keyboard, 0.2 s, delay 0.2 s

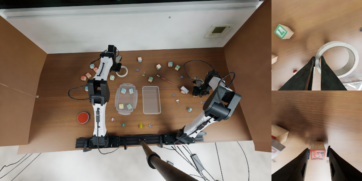R 467 892 317, -1 100 0, 100 1 6, 41. L -150 853 511, 6 98 21, 96 0 -28, 12. Camera 918, 0 93 36, 100 0 0

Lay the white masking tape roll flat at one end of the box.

L> d5 r26 s3 i2 e1 x12
